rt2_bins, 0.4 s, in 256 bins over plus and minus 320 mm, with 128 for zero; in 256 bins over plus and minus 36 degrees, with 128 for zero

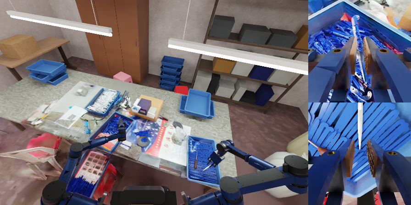R 317 -541 127, -7 12 -99, -87 -49 0, 17. L 767 288 128, 73 23 -64, 29 -96 0, 9. Camera -105 -18 1298, 71 -3 -71, -1 -100 3

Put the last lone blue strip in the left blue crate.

0 128 128 128 128 128 128 199 128 128 120 128 128 128 243
